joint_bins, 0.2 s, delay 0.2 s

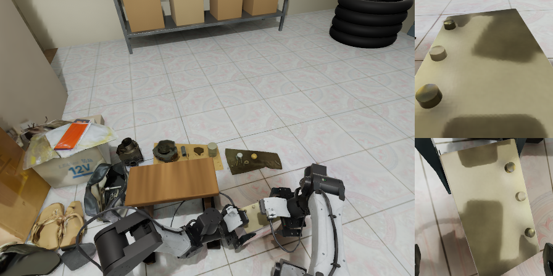R joints -23 63 61 -86 -27 -116, 172 -241 191, 21 40 -89, 97 1 23, 98. L joints -61 103 35 48 12 7, 191 -160 102, 28 -90 -33, -96 -28 -4, 90. Camera -120 -25 877, 70 -2 -72, -7 -100 -4

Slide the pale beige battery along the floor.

128 128 128 128 128 128 255 132 126 127 125 139 132 205
